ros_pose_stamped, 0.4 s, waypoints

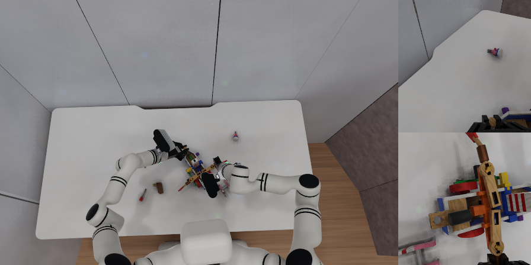R 384 -63 67, 38 16 -91, 83 38 41, 12. L 464 71 65, 38 -61 -70, -85 -52 0, 12. Camera 68 22 1350, 34 -1 -94, -3 -100 0
right_pose: {position: {x: 0.3844, y: -0.0631, z: 0.0670}, orientation: {x: 0.529, y: 0.822, z: 0.173, w: 0.121}}
right_gripper: {position: 0.0120}
left_pose: {position: {x: 0.4637, y: 0.0707, z: 0.0647}, orientation: {x: 0.804, y: -0.451, z: 0.338, w: 0.188}}
left_gripper: {position: 0.0118}

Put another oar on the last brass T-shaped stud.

right_pose: {position: {x: 0.3840, y: -0.0632, z: 0.0671}, orientation: {x: 0.529, y: 0.822, z: 0.173, w: 0.121}}
right_gripper: {position: 0.0233}
left_pose: {position: {x: 0.4634, y: 0.0706, z: 0.0645}, orientation: {x: 0.804, y: -0.451, z: 0.338, w: 0.187}}
left_gripper: {position: 0.0222}
